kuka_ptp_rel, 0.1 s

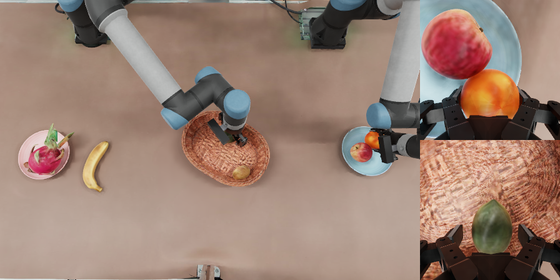R joints -138 -41 64 -114 -90 95, 496 99 66, 1 1 -100, -80 -60 -1, 77. L joints -178 -60 101 -107 -96 77, 500 652 51, -39 -11 -91, -88 -25 41, 64. Camera 824 33 1084, -29 -1 -96, -3 100 -1

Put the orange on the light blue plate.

R: GRIP(77.0)
L: PTP_REL {A1 0.01, A2 -0.02, A3 -0.03, A4 0.05, A5 0.00, A6 0.01}
L: GRIP(24.7)
